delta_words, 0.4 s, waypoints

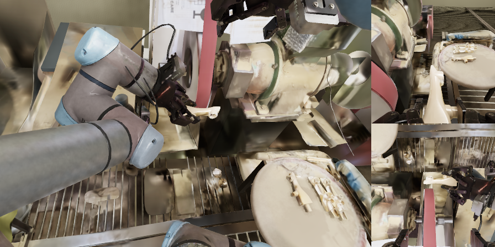R 133 188 378, -8 87 48, -99 0 -16, 88. L 92 449 404, 74 66 14, 16 3 -99, 50. Camera 722, 12 77 62, 99 -15 0

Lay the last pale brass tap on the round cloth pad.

L right 194 down 87 near 32 tipnear 1 cw 25 tipleft 2 close 40
